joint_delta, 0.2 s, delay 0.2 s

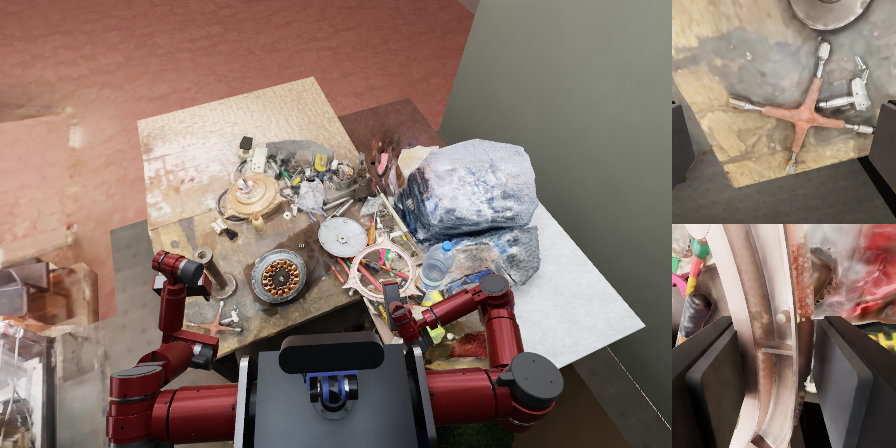R joints 163 -76 -21 117 36 -89 18, 361 -211 83, 49 -3 -87, -87 -9 -49, 27. L joints -114 -88 106 -117 -10 139 -24, 378 444 159, 1 2 -100, 3 -100 -2, 78. Camera -87 0 1315, 53 -3 -85, -6 -100 0

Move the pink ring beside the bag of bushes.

R489500463478472533515473
